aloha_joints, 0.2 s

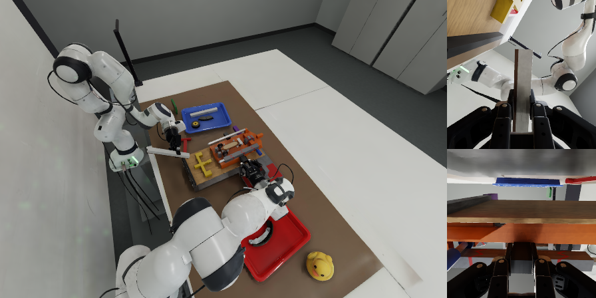R joints -9 35 19 -108 89 102 35, 586 -62 123, -2 100 1, -100 -2 -2, 25. L joints -31 -17 13 -167 -98 99 30, 268 84 175, -7 -100 -1, 53 -5 84, 21. Camera 245 -528 951, 26 55 -79, 90 -43 0
[-0.541, -0.296, 0.220, -2.907, -1.702, 1.721, 0.518, 0.24, -0.161, 0.617, 0.334, -1.890, 1.552, 1.779, 0.614, 0.29]

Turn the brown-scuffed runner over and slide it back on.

[-0.526, -0.303, 0.216, -2.909, -1.698, 1.706, 1.003, 0.00, -0.158, 0.617, 0.333, -1.900, 1.559, 1.793, 0.628, 0.00]
